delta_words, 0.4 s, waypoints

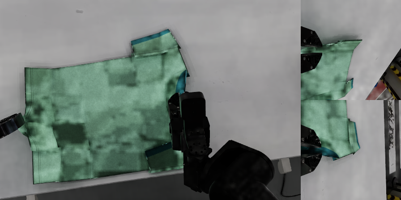R 76 1095 299, -7 67 74, 100 0 9, 11. L -312 1084 246, 53 62 58, 76 -65 0, 11. Camera 1161, 0 96 26, 100 0 0

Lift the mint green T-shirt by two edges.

R right 12 down 35 tipaway 0 close 11 L left 14 down 22 near 2 tipright 3 close 11
